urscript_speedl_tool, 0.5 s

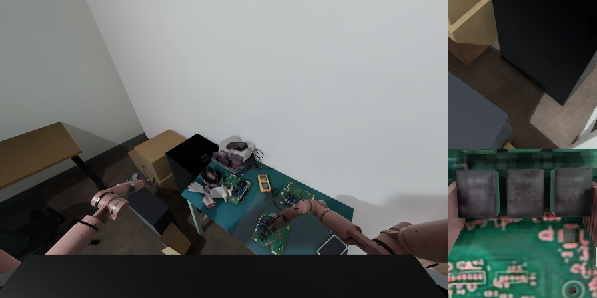R 280 942 352, -20 97 13, 56 1 83, 53. L -442 726 517, 0 68 73, 100 -1 2, 81. Base. Camera 962, 0 68 73, 100 0 0

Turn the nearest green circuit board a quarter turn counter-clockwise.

speedl(in_tool([0.000, 0.001, 0.002, 0.00, 0.00, 0.00]), a=5) # right
rq_move(50) # right
speedl(in_tool([0.000, 0.000, 0.000, 0.00, 0.00, 0.00]), a=5) # left
rq_move(2) # left
set_base([0.000, 0.000, 0.000])
